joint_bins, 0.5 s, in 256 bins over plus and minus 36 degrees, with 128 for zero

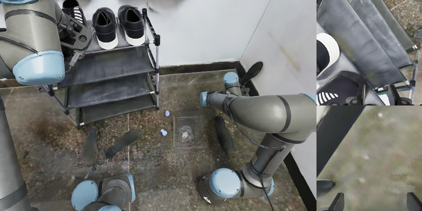R joints -93 -107 -118 -29 64 131, 544 -584 92, 18 -46 -87, -63 62 -47, 88. L joints -83 -68 -71 -96 95 125, 382 239 660, 54 15 -83, -77 48 -41, 35. Camera -111 -9 1007, 57 -4 -82, -8 -100 -1

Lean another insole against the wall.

128 167 62 176 172 220 254 128 128 128 128 128 128 102
